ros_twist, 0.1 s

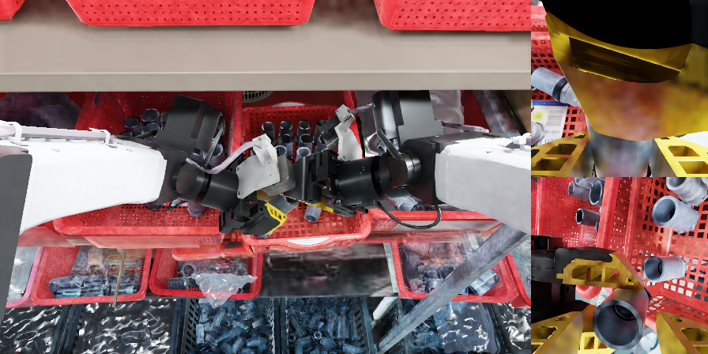R 355 -57 156, 25 73 -63, 17 -67 -72, 46. L 352 -29 121, 7 -81 -58, -100 -7 -2, 33. Camera 52 -5 617, 58 -1 -81, -1 -100 0

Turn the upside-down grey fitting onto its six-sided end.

right_twist: {linear: {x: 0.007, y: 0.014, z: -0.015}, angular: {x: 0.00, y: 0.00, z: 0.00}}
right_gripper: {position: 0.046}
left_twist: {linear: {x: 0.000, y: 0.000, z: 0.000}, angular: {x: 0.00, y: 0.00, z: 0.00}}
left_gripper: {position: 0.000}
